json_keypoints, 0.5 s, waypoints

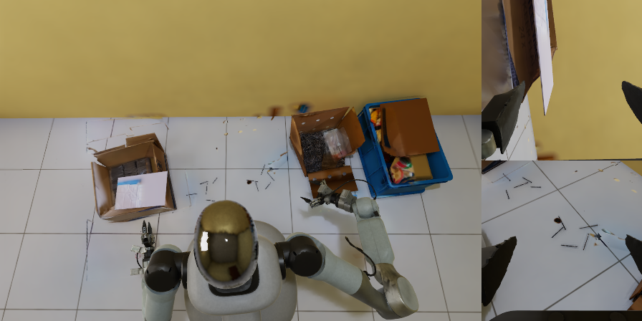R 279 -363 356, 48 67 -57, 80 -60 -3, 92. L 204 454 272, 99 10 -2, 2 -9 100, 86. Camera 35 -37 1621, 32 -2 -95, -9 -100 -1
{"right": {"points": [222.0, -443.2, 424.7, 234.3, -329.5, 357.7, 324.2, -396.6, 354.4]}, "left": {"points": [84.7, 441.7, 273.8, 205.4, 449.5, 324.6, 202.8, 458.7, 219.3]}}

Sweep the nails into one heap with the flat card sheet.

{"right": {"points": [219.5, -449.6, 426.8, 230.3, -336.2, 359.2, 321.1, -401.9, 356.5]}, "left": {"points": [83.1, 450.0, 270.9, 203.0, 461.4, 320.3, 201.4, 467.5, 219.3]}}
